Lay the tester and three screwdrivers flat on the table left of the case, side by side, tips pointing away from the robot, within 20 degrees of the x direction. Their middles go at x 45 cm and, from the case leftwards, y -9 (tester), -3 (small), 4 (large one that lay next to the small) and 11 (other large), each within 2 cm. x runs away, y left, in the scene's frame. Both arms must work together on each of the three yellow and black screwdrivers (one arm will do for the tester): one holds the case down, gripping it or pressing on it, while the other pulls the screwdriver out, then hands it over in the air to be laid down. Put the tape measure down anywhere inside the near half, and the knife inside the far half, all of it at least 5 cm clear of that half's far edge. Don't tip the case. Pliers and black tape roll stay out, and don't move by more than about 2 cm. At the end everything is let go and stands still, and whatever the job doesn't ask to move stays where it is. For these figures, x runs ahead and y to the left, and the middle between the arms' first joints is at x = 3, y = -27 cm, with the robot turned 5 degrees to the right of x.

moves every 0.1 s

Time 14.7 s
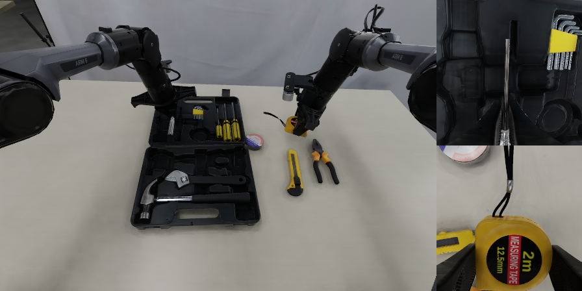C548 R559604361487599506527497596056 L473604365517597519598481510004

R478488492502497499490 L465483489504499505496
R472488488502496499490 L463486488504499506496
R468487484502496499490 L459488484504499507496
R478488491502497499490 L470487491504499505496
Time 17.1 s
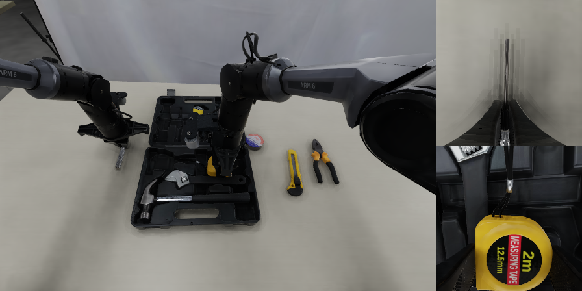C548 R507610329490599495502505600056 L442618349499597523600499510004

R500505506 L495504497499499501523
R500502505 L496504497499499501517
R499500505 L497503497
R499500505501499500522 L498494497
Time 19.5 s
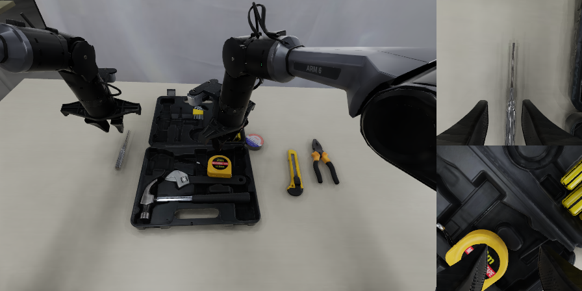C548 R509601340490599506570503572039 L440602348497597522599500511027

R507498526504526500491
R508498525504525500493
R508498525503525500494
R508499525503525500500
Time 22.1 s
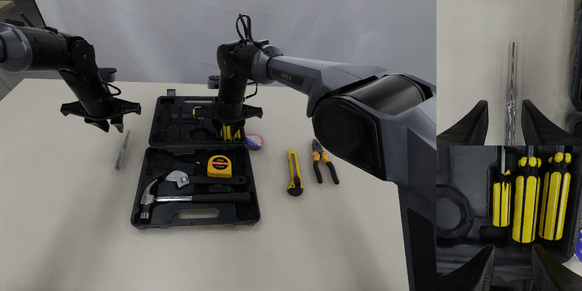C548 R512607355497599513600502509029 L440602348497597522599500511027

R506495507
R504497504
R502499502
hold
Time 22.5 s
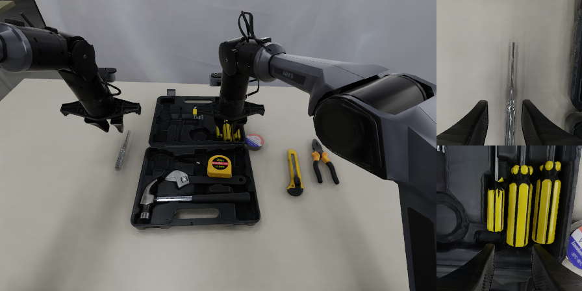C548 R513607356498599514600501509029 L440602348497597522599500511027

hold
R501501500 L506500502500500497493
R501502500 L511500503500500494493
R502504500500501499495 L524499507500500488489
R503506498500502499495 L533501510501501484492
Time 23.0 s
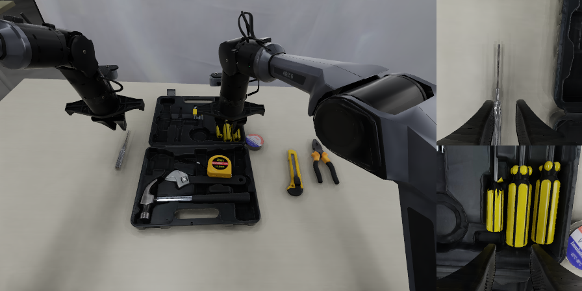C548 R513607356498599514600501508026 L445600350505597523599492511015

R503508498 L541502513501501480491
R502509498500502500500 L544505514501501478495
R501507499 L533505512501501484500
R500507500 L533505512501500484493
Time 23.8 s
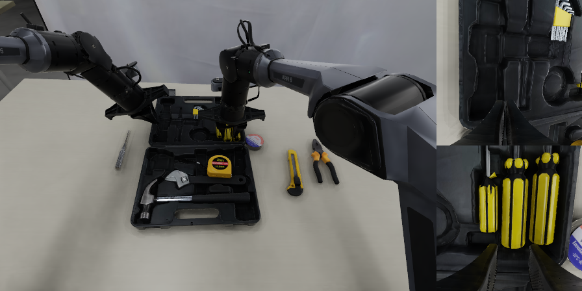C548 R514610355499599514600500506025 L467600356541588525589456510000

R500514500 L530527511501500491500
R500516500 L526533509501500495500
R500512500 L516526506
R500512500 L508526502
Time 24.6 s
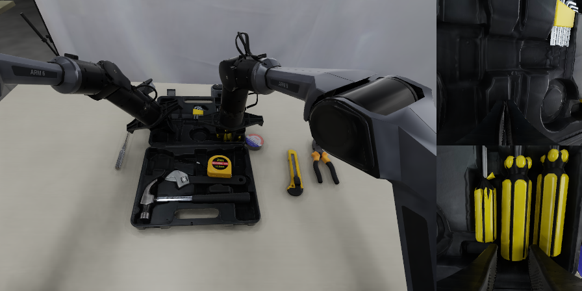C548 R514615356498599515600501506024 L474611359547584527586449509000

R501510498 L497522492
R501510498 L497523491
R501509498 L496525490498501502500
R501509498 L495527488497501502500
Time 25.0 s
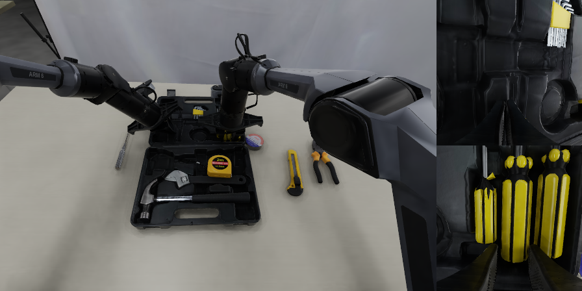C548 R514615356498599515600501506024 L475612359548582530585448507000

R501509498 L494529487496500502500
R502509498 L493531486495500503500
R501509498499500499475 L493531485494500503500
R502509497499500499475 L493532485494500503500
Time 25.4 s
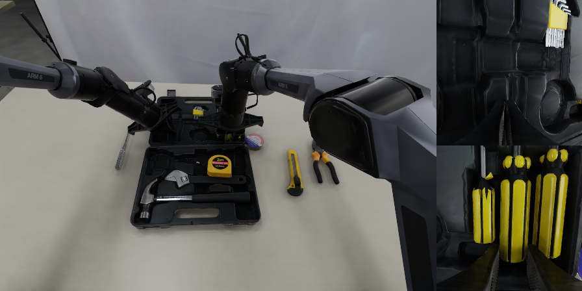C548 R514615356498599515600501506021 L475612359549581532584447507000

R500508497499500500479 L493531485494501504500
R500508498499500500479 L493531485493501504500
R500508498499500500480 L493531485493501504500
R500508497 L493531485493500504500
R500508497 L494531485493500504500
R500508498 L493531485493501504500
R500508498 L493531485493501504500
R500508498 L493531485493501504500
R500508497 L493531485493501504500
R500508497 L493531485493501504500
R500508498 L493531485493501504500
R500508498 L493531485493501504500
R500508498 L493531485493501504500
R500508498 L493531485493501504500
R500508498 L493531485493501504500
R500508498 L493531485493501504500
R500508498 L493531485493501504500
R500507498 L493531485493501504500
R500499499 L493531485493501504500
R499492501 L493531485493501504500
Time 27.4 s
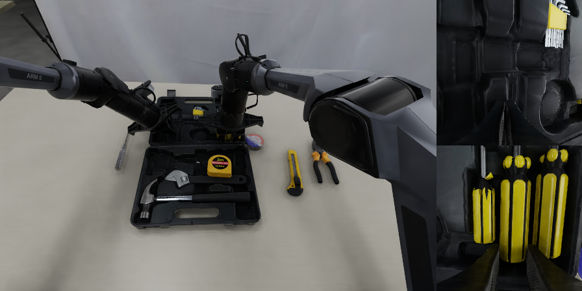C548 R514615356498599515600501506021 L475612359549581532584446506000

R499478503500500500490 L493531485493501504500
R498464504502501501490 L493531485493501504500
R498460505503501501490 L493531485493501504500
R498454506506500503490 L493531485493501504500
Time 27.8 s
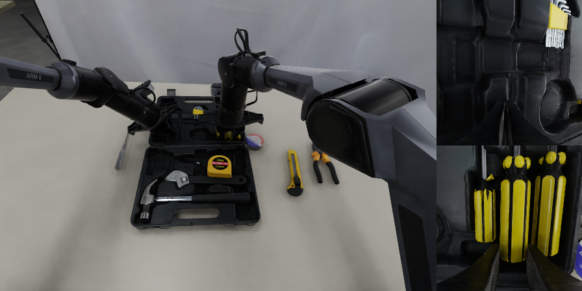C548 R514613356499599513600500506021 L475611359549581532584446506000

R497450505508500504490 L493532485493501504500
R493454505508500507490 L493528486493501504500
R489460504507500509490 L493525486493501504500
R480460504506498514490 L492511489493500504500
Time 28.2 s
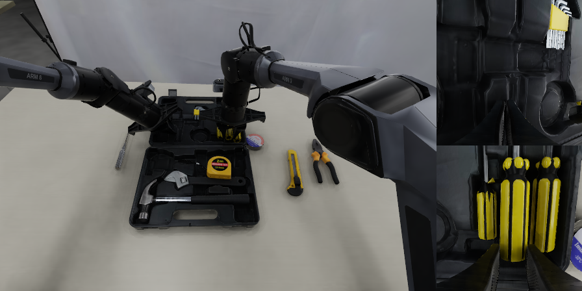C548 R514610355497599513600503503021 L475611359549581532584447507000

R471460503506497518490 L492496492493500504500
R472464503506496516490 L492495493494501504500
R473476502503497516490 L493482497496501501514
R473484499501498517490 L494469504499501499513
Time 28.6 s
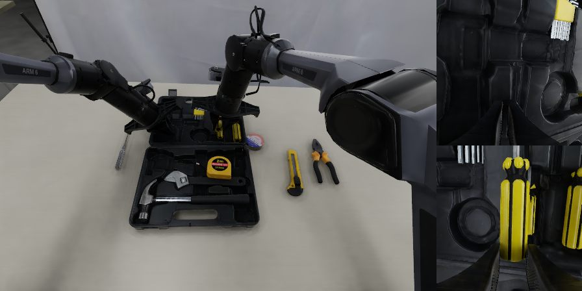C548 R506604356480597515598519506021 L474609357548584526585449509008

R478485500501498515490 L495469505500500499509
R474485499501498517490 L494474505500500494520
R470484499501498520490 L494480502499500489520
R466484498500498522490 L493483501499501483530
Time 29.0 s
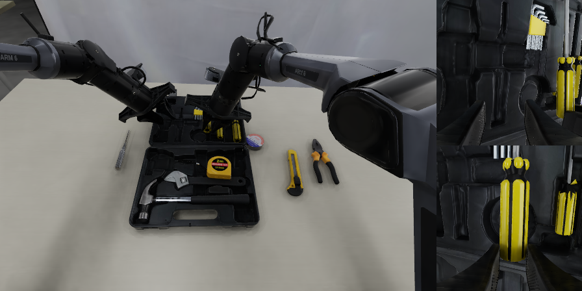C548 R498604354463592512593537506021 L472599359554580527581442509037

R464483498500498524490 L495482502499501478521
R464483498500498524490 L498486501500501478513
R464485499500497523490 L501491499499501480500
R475488500501498516490 L502498498499501487500
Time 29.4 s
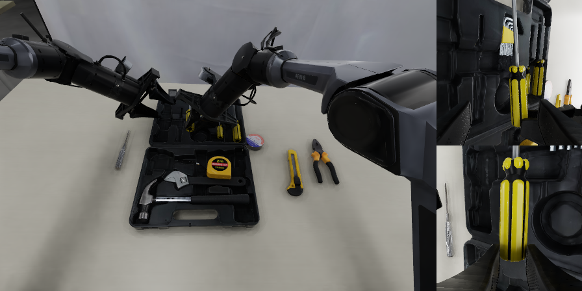C548 R487602353442581509582558505021 L470592361570565529566425508054

R478488500501498515490 L508508498498501492500
R480487500501499514490 L512516497497501495500
R483487500502499512490 L511518497497501497500
R488488501502499508490 L512518496497501499500
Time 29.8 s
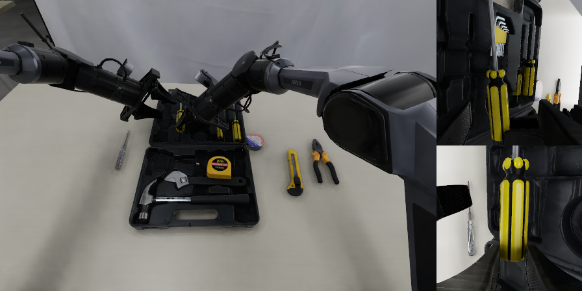C548 R481602352433574507574567504021 L473593362574561529561421508054

R492488501502499505490 L512517497
R494488501502499504490 L511517498
R494488501503499504490 L509517499
R494487501503499504490 L508516499
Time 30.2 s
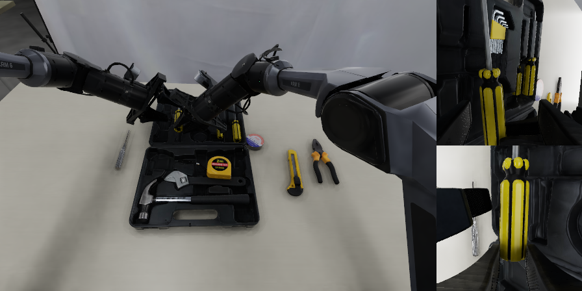C548 R480602352431572507572569504021 L476595361574561528561421508054

R495488501503499503490 L507515499
R496488501502499503490 L508515499
R496488501502499502490 L506514499
R497488501502499502490 L504513499
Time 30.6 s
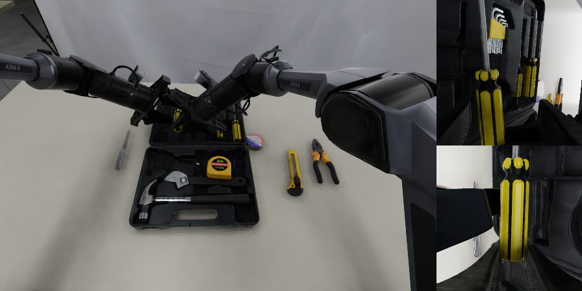C548 R480602352430571507572570504021 L478597361574561528561421508054

R497488501502499502490 L502511499
R496488501502499502490 L501510499
R496488501502499502490 L501510499
R497487501503499502490 L501510499
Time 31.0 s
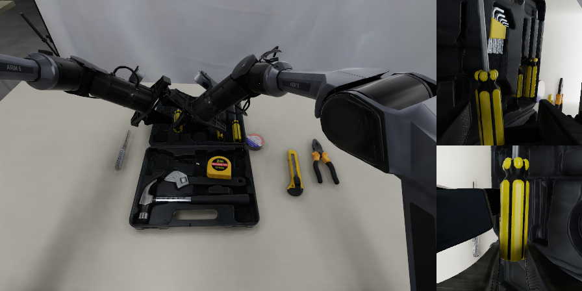C548 R480602352430571507572570504021 L478597361574561528561421508054

R497487501503499502490 L501510499
R496487501503499502490 L500508499
R496487501503499502490 L500506498
R496487501503499502490 L500503498
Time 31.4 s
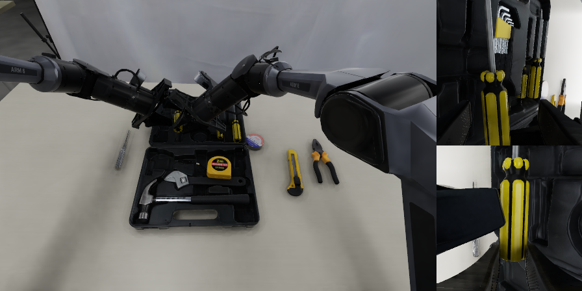C548 R480602352430571507572569504021 L478599361574561528562422509054

R496487501503499502490 L500502499
R496487501503499502490
R497487501502499502490
R497488501
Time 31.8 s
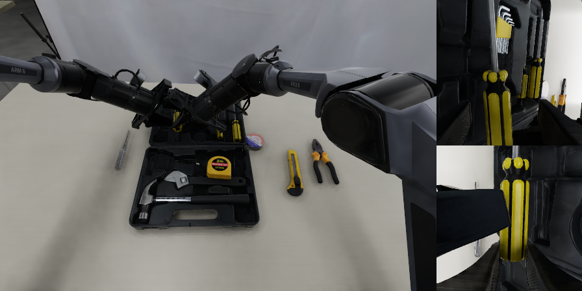C548 R480601352430571507571570505021 L478599361574561528562422509054

R498490501
R498492500
R498492500
R498492500
R498492500
R498492500
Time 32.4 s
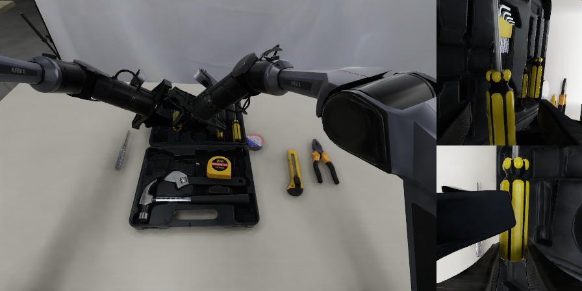C548 R479601352430571508571570505021 L478600361574561527562422509054

R498494500
R498495501
R498495501
R498495500
R499496500
R499496500
R499496500 L500500500500500500460
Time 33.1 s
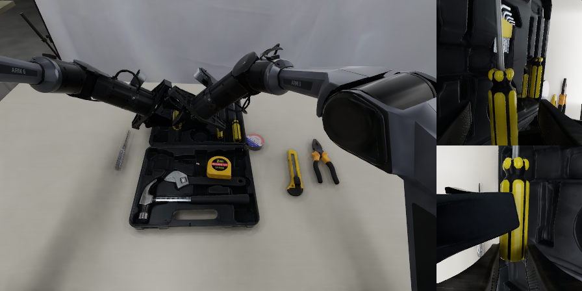C548 R479600352430571508571570505021 L478600361574561527562422509054

R499496500 L500500500500500500460
R499496500 L500500500500500500460
R498496500 L501499500500500499478
R499497500 L501499499500500499479
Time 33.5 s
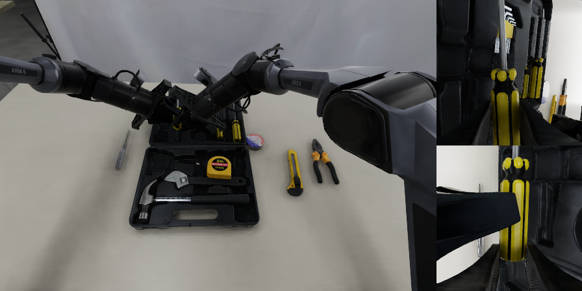C548 R479600353430570508571570505021 L478600361574561528562422510022

R499497501 L501499499500500500479
R499497500
R498497500
R498497501
R499497500
R499497500501500501522
R499497501501500501522
R499497500501500500517
L499498501
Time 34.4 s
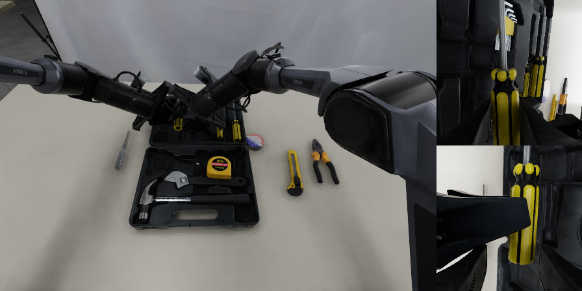C548 R479599353429570509570571506041 L479600361574562527562422510022

L498498502
L499498502
L499498502
R501500499 L498497502
R503499498 L497496502
R511494498500500498500 L488492500
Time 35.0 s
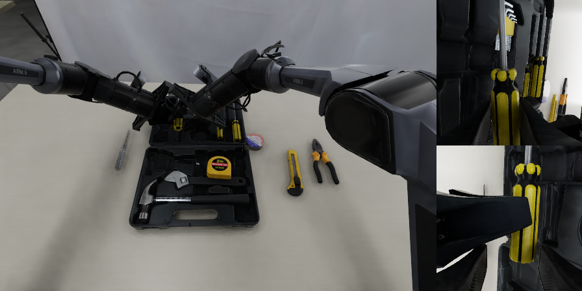C548 R479598353429570509570571506041 L479600361574562527562422510022

R518489498500500496500 L480488498501500502490
R524491500501501491500 L469489492501501507490
R527497501501502486500 L460490487500501511490
R523503500501502487500 L464492487500501511490
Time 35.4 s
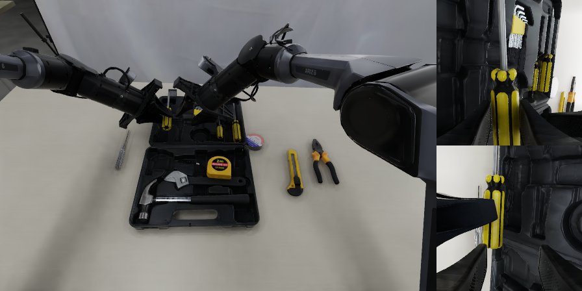C548 R485594353436576512577564508041 L470598358569567527567427510022

R520505502502502486500 L463496485499501513490
R517506503503501485500 L461499483499501515490
R515507502503501484500 L461501482499501515490
R515507502503502483500 L457502481499500516490
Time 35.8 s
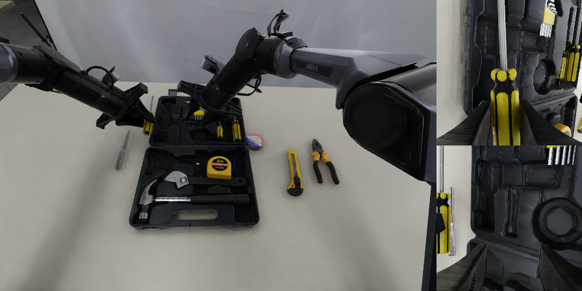C548 R490595354447584514585552509041 L461598353560576525576436510022

R516507502503502483500 L456502481499500517490
R516506503503502483500 L457502483499500517490
R516506503503502483495 L456502484500500518490
R517506503503502482495 L454502483500500518490
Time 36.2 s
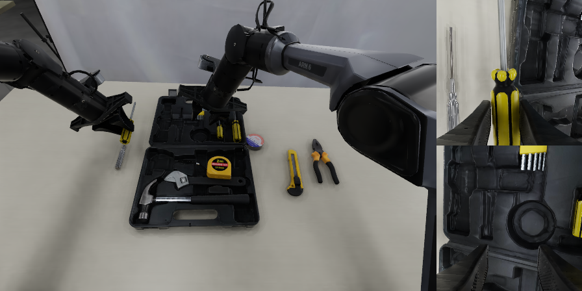C548 R495596355465592520594533511038 L448600345544587522588453510022

R516508503503502483500 L456502484499499517490
R517510503503502483500 L455502485500499518490
R518512504503502482500 L454501485500499518490
R517513504502502483500 L455501485500499518490
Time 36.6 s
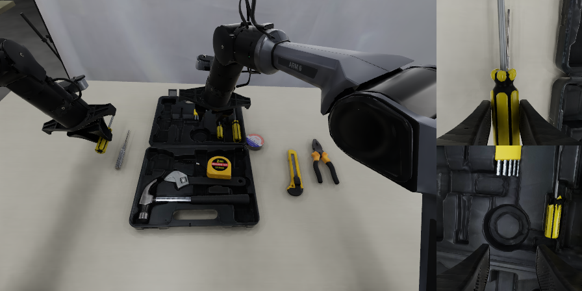C548 R499596356480595525598518511037 L437601340529594520594468510022

R517513503502502482500 L454502485501499518490
R518512503503502481500 L453502485501499518490
R517511503503502482500 L456502487501499517490
R519513504503503482500 L458509489501499515490
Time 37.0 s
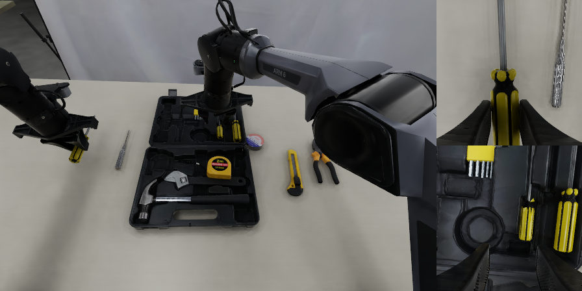C548 R505598357500595530599497511037 L423603333510598518599488510022

R520515505503503481500 L459517491501499513490
R519515504503503483500 L465517494501500510490
R522519504503503481500 L471522497502500507490
R525523505504503479500 L476530500502500504490
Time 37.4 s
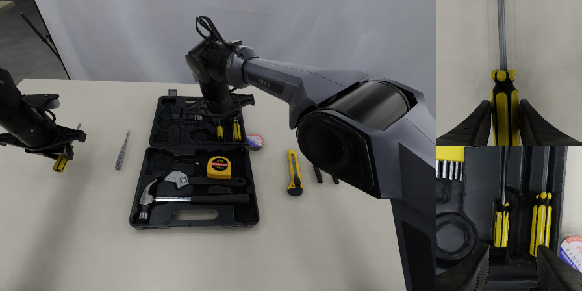C548 R509600359515593534598481508037 L414608330501598518599497511022

R525525505504503479500 L483530501
R523524504503502481500 L488525501
R518519501501502487500 L493516502
R513515499500502491500 L494511502
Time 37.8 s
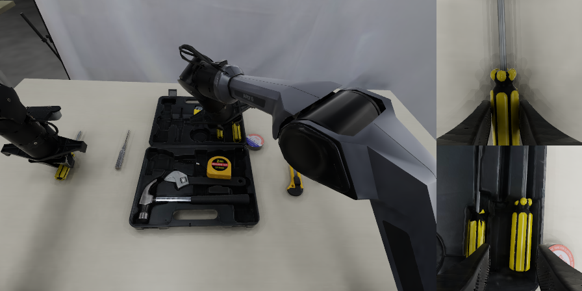C548 R515605361532586539593463506037 L411616330500598519599498511022

R509511497499501495500 L495508502
R507510497498501496500 L495507500
R506509497498501497500 L495507498499500501520
R505508497498501497500 L495507498498500501520
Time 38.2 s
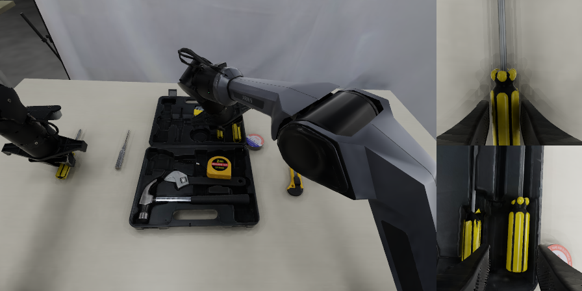C548 R516606361533586540592462505037 L411616330500598520599498511032

R505508497498501497500 L495507498498500501516
R505508497498501497500 L495505499
R505508498499501497500 L495504500
R505508498 L495503500
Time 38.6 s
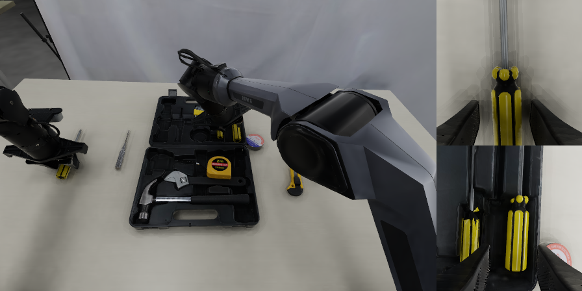C548 R516606361534586539592461505037 L411618330500598519599498511041

R504507498 L496502500
R504506498 L496501501
R503506498 L496501501
R504506498 L497492501
R504506498 L497483501
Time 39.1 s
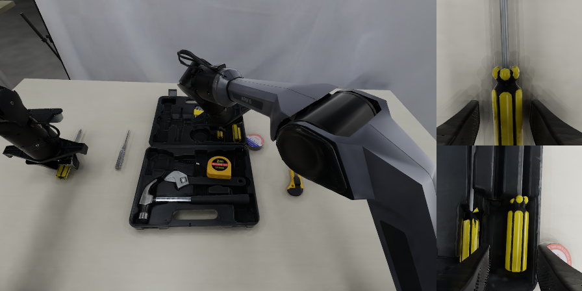C548 R516606361534585539592461505037 L411617330500598519599498510041

R504506498 L496473500
R504506498 L496467501
R504506498 L497468501
R504506498 L497473501
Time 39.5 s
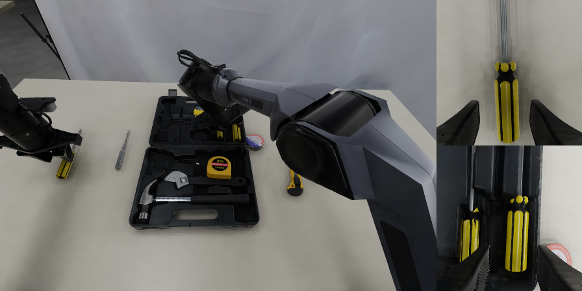C548 R516606361534585539592461505037 L411609330500598518599498510041

R504506498 L497478501
R503506498 L496483501
R502504498 L496485501
R501502499 L496486501
